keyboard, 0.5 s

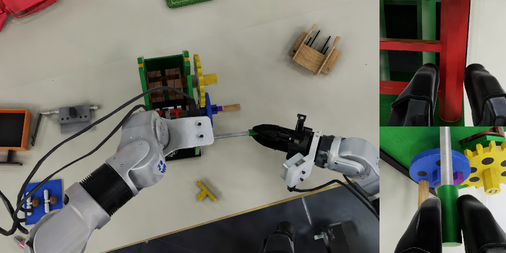R 129 722 175, -91 26 32, -6 -86 50, 13. L -34 718 155, 18 98 13, 14 10 -99, 15. Camera 835, 0 97 25, 100 0 0

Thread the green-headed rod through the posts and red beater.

R> a6 s1 x13 L> x15
